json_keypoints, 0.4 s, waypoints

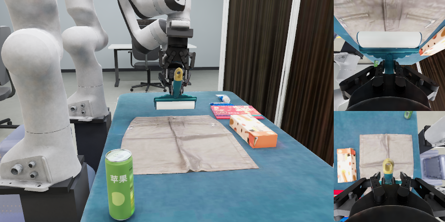R 366 48 223, -5 -30 -95, -100 0 6, 61. L 369 76 163, 3 -79 -61, 100 4 0, 27. Camera 285 -919 408, 5 95 -31, 100 -5 0
{"right": {"points": [372.0, 84.1, 337.1, 406.1, 48.4, 220.4, 325.0, 48.0, 225.1]}, "left": {"points": [365.6, 170.5, 237.0, 392.7, 76.7, 163.5, 345.9, 75.0, 163.3]}}

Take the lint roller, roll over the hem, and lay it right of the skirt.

{"right": {"points": [373.3, 75.0, 320.9, 409.7, 42.1, 204.1, 328.5, 41.8, 207.2]}, "left": {"points": [367.7, 170.7, 233.8, 380.7, 75.2, 161.6, 360.7, 74.6, 161.6]}}
